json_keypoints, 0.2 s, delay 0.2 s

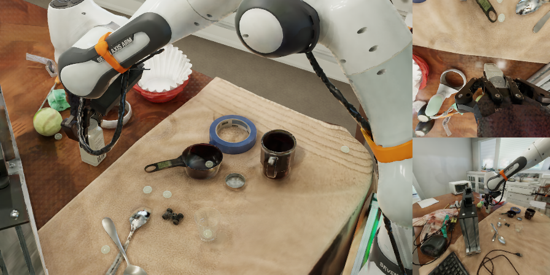R 687 -94 62, -1 1 -100, 10 99 1, 43. Camera 38 814 1084, 28 -67 -68, -92 -38 0
{"arm": {"points": [689.1, -95.0, 181.5, 684.2, -125.3, 61.4, 690.7, -62.9, 61.7]}}

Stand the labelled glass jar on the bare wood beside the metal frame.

{"arm": {"points": [691.2, -91.4, 179.6, 690.0, -102.3, 59.6, 691.5, -80.1, 59.6]}}
